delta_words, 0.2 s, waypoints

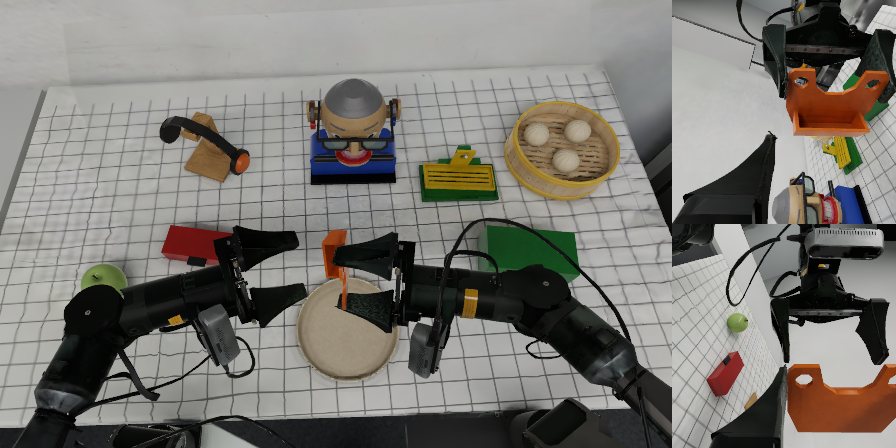R -2 519 174, -98 9 15, -4 -95 31, 88. L -69 520 191, 95 8 30, 2 95 -32, 94. Camera 857, -3 90 44, 100 3 0

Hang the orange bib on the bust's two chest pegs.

R right 1 up 8 near 4 ccw 1 tipleft 1 close 6 L right 0 tipaway 0 open 1
